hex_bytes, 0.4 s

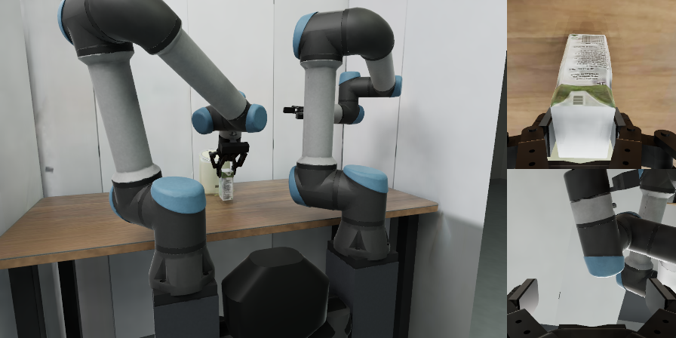R 133 14 1183, -91 -3 -40, 39 21 -90, 85. L -99 225 1173, -14 91 40, -95 0 -32, 40. Camera 330, 0 18 98, 100 0 0

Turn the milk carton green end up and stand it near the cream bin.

8008008008008008000008457FE88D7FA804806899
